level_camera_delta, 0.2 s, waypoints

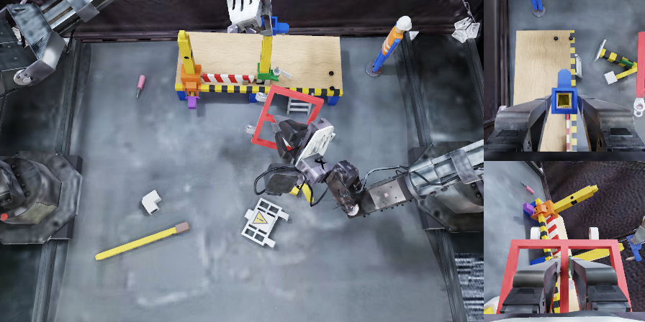R 72 629 284, -58 23 78, 23 -87 43, 9. L 51 530 437, 50 87 -2, -5 0 -100, 27. Camera 787, 0 95 31, 100 0 0

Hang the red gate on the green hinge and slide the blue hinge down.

R506489535514517493491 L500500500500500500473
